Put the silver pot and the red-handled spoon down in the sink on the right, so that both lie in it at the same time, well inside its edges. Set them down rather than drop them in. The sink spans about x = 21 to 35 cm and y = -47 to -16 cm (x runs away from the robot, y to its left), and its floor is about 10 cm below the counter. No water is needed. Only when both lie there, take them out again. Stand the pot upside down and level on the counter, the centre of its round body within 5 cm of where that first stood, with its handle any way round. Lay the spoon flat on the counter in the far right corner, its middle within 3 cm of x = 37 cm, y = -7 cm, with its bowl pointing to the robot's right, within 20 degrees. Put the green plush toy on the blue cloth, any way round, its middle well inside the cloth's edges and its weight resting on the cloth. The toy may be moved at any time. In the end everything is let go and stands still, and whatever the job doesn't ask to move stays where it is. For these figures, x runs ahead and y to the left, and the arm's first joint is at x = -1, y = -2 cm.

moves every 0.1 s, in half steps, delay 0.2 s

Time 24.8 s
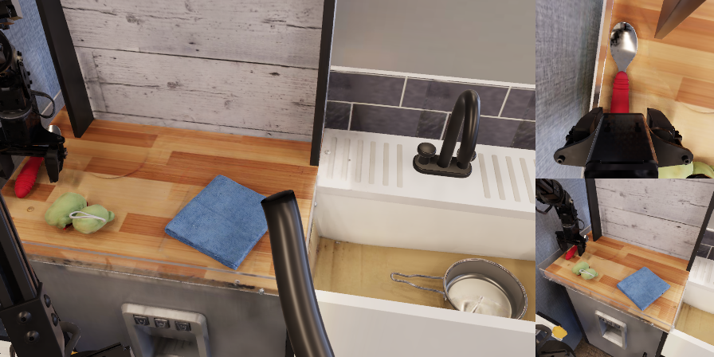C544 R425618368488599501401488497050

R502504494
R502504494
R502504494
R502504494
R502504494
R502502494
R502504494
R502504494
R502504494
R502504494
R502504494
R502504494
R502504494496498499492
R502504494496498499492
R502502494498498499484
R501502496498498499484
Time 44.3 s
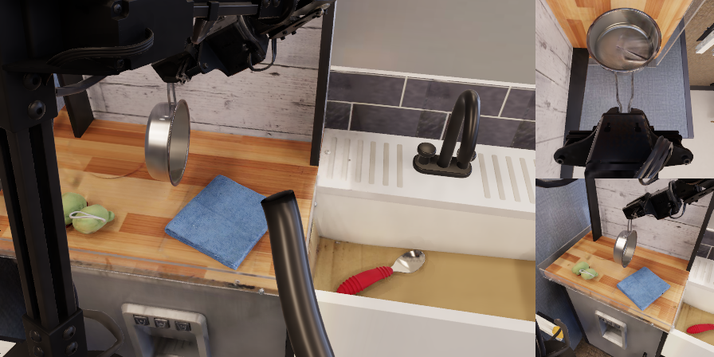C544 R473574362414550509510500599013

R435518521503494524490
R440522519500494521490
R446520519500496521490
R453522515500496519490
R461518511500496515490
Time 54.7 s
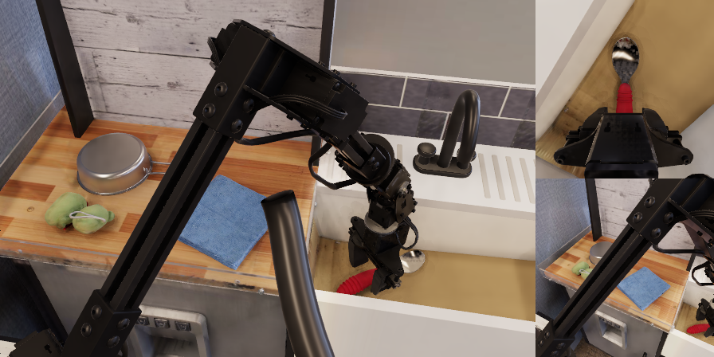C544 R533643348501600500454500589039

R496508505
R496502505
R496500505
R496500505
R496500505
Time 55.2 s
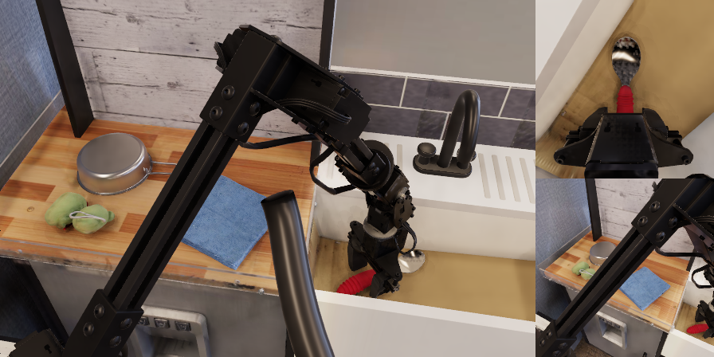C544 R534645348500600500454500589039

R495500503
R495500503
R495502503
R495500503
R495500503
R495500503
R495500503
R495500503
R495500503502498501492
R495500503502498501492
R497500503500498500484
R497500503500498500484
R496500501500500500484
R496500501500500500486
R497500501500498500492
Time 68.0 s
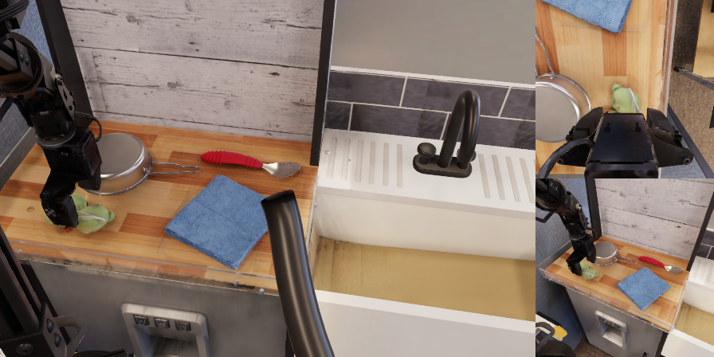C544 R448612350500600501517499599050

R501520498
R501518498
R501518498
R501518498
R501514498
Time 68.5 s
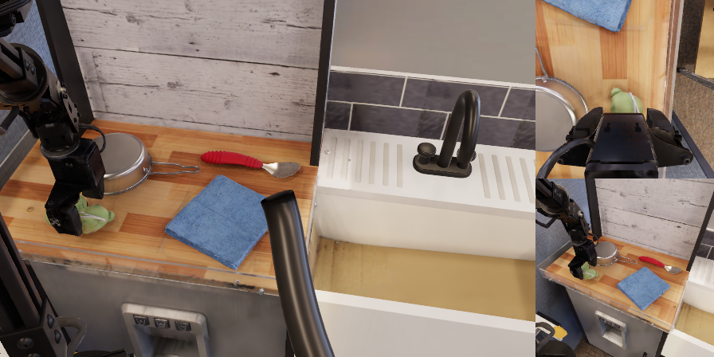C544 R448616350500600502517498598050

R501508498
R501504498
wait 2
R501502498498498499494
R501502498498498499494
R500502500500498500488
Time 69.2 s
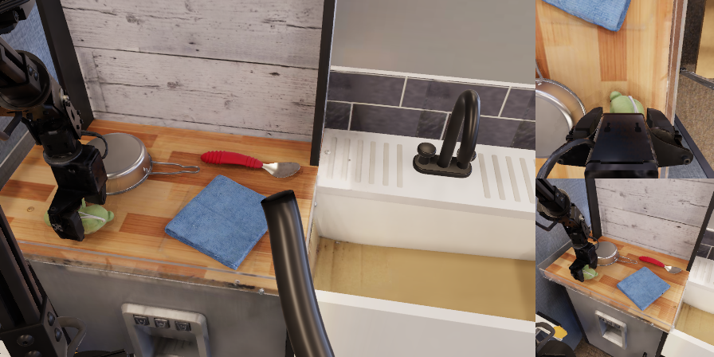C544 R448618350500600501517499598049

R500502500500500500488
R501500498500500500488
R501502498498498499488
R500500500498498499488
R500500500500500500488
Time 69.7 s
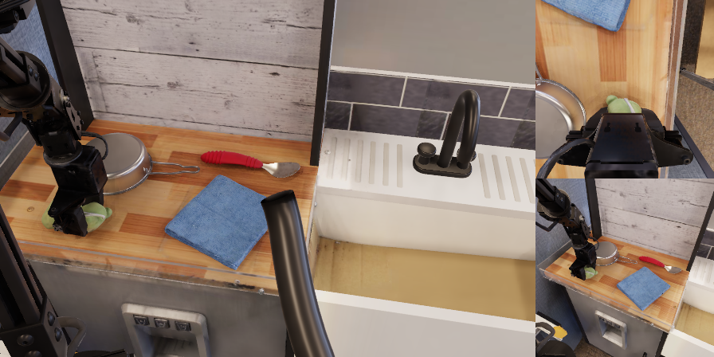C544 R448618350500600501517499598032

R500500500500500500488
R500500500500498500494
R500500500500498500494
R500500500500500500494
R500500500500500500504
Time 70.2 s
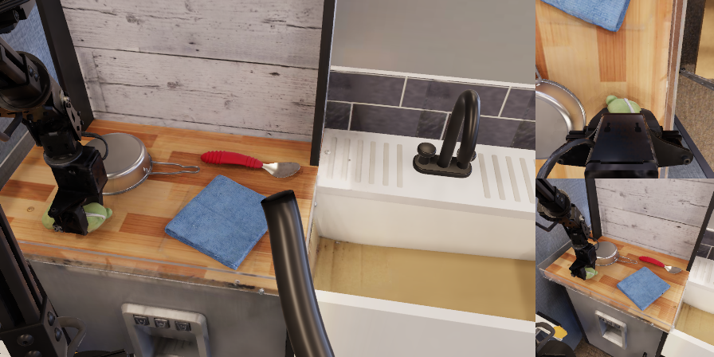C544 R448618350500600501517499598029

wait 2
R510466507503498499500
R519432514504500499500
R544442512
R568462511506500502500
R571482501
R573490502
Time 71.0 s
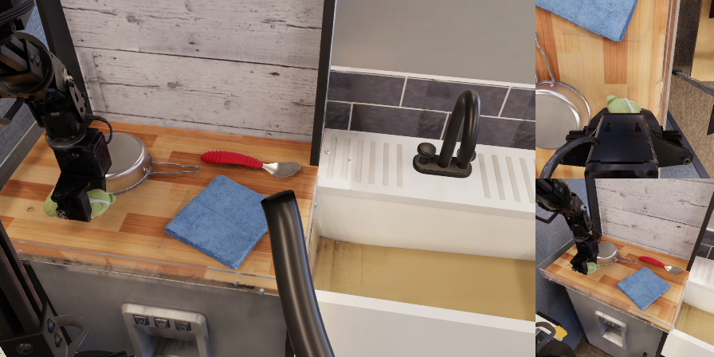C544 R452612350500600500515499599029

R577496501499504497500
R577496501
R577496503
R582498507
R579498508
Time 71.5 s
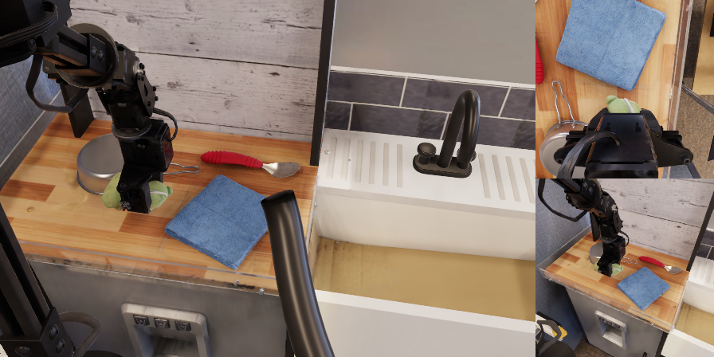C544 R468610351500600501516499599029

R575502507
R568504505
R558504502
R547504502
R534502500
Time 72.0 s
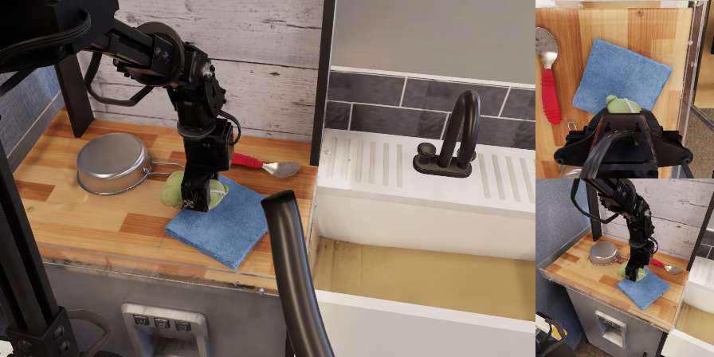C544 R484611352500600501517499599029

R523508501
R515514500
R513516500
R513514500
R513514500
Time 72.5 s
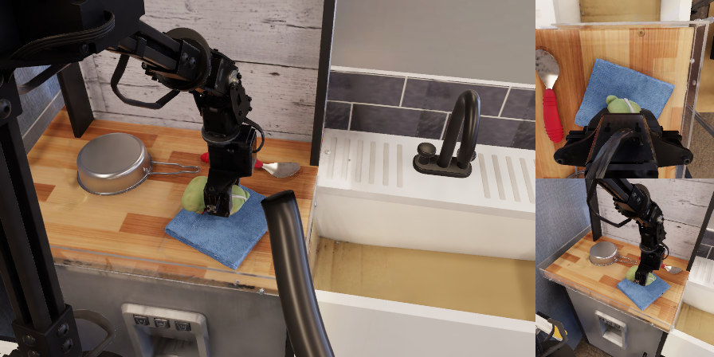C544 R489613352500600500518500598029

R511514499
R511514499
R509508499
R508504501
R508500501
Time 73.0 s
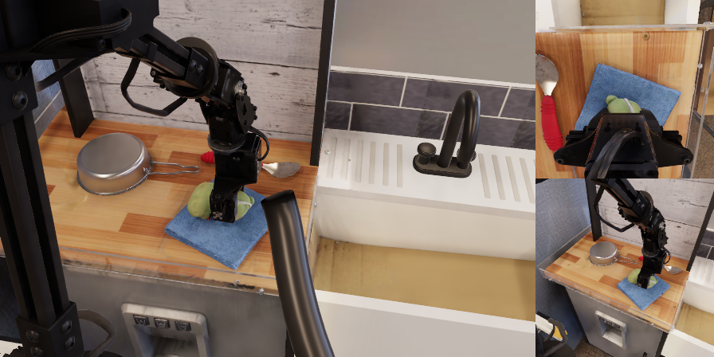C544 R490616352500600501518499598029

R506500500
R506498502
R506498500
R506500500
R506500500
R506498500
R506500500
R508500502
R508500502
R506500500
R506500500501498498522
R506500500503498499522
R504500499502498501516
R504498501
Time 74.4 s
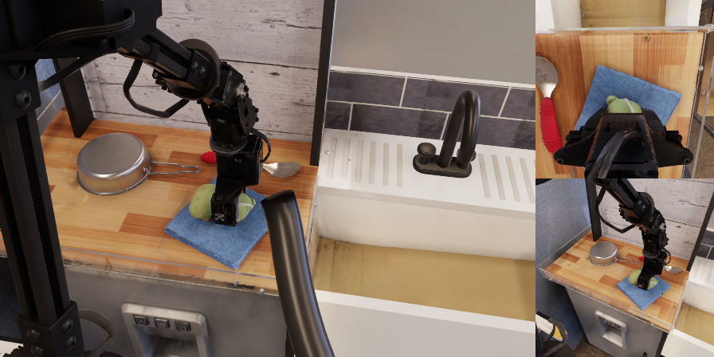C544 R491616352501600501517499599048

hold
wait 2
R504466501
R504436501501500498500
R504414495
R507400490506500495500
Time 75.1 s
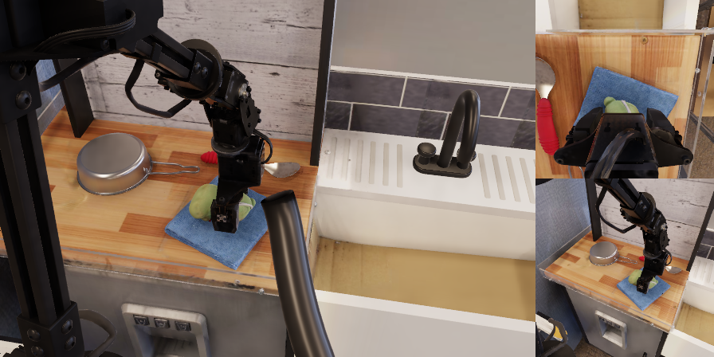C544 R491615351500600498516502599050

R510404474506500495500
R511408466506500495500
R508422467505502497500
R507436473
R505462485
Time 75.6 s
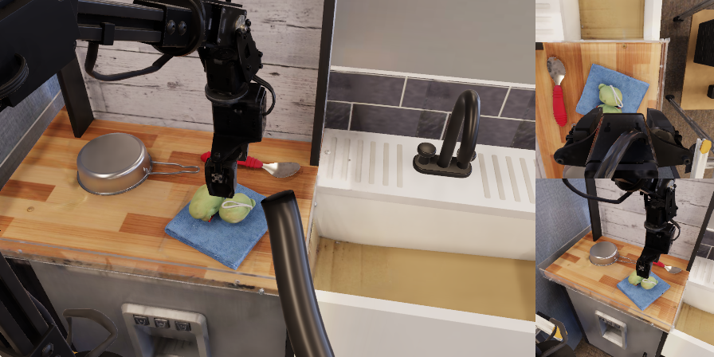C544 R492595345500600499516501599050

R504482495
R503492499
R502492501
R500494500
R500494500
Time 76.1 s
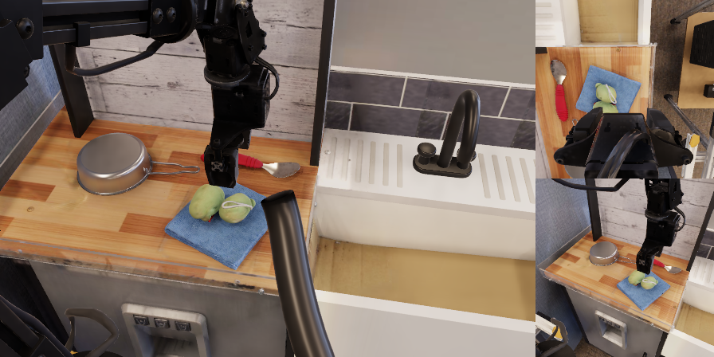C544 R492589343501600500517500599050

R501494498
R500492500
R500494500
R501494498
R500494500
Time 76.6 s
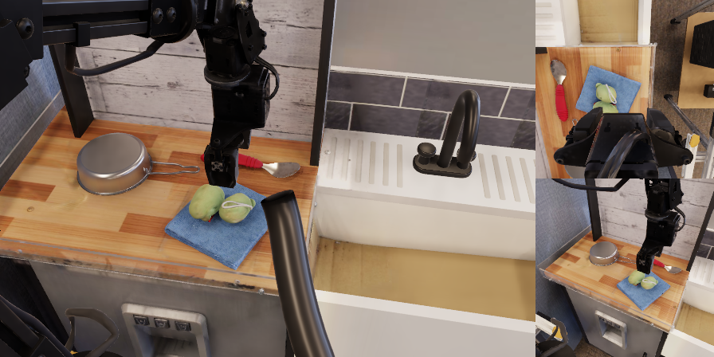C544 R492589343501600500517500599050

R500494500
R500494500
R502494501
R500494500
R500494500
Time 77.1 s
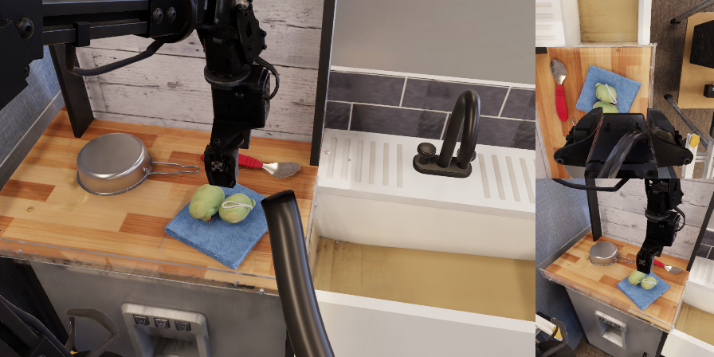C544 R492589343501600500517500599050

R500494500
R501494498
R501494498
R502494501
R502496501
R500496500
R500496500
done
